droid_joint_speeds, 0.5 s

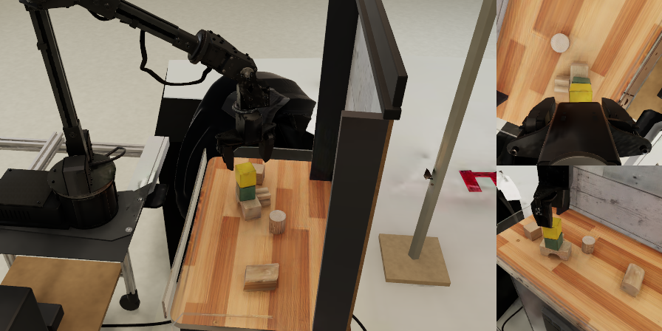R joints 16 -3 33 0 58 81, 250 73 112, 1 0 -100, -91 -42 -1, 56. Camera 301 -599 613, -6 79 -61, 100 7 1

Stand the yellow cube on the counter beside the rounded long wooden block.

[0.01, 0.09, 0.10, 0.00, -0.20, 0.02, 0.00]
